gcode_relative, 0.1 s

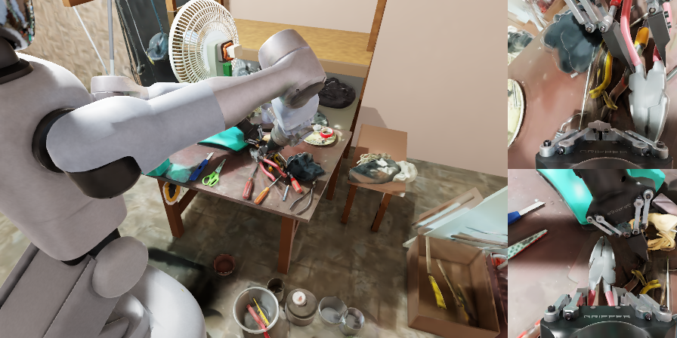R 603 -160 41, 21 48 -85, 91 -42 -1, 32. L 696 -137 16, 29 -56 -77, -76 36 -54, 0. Camera -199 -592 766, 66 38 -65, 50 -86 0

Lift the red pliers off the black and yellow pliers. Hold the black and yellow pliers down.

T1 G91 G1 X-2.2 Y-1.9 Z1.8 A0.0 B0.0 C0.0 S0.0
